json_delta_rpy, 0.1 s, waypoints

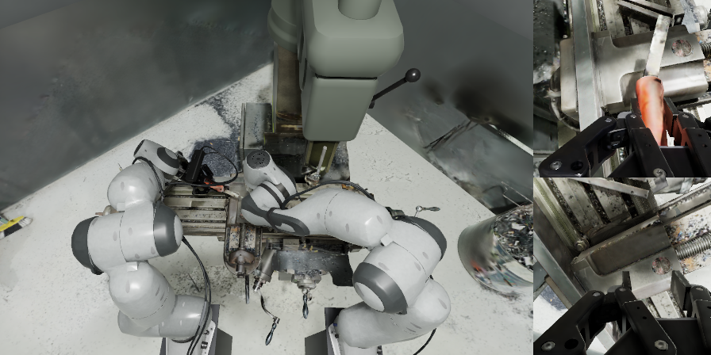R 427 74 230, 11 5 -99, -89 46 -7, 43. L 503 249 187, -2 -66 -75, -98 17 -12, 26. Camera -86 24 1263, 51 1 -86, 3 -100 1

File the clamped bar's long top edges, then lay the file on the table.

{"right": {"position": {"x": -21.6, "y": -58.9, "z": 10.8}, "rotation": {"roll": 0.7, "pitch": -0.8, "yaw": -1.5}, "grip": 0.50}, "left": {"position": {"x": 20.1, "y": 48.6, "z": 10.6}, "rotation": {"roll": 1.0, "pitch": -4.4, "yaw": -2.0}, "grip": 0.00}}
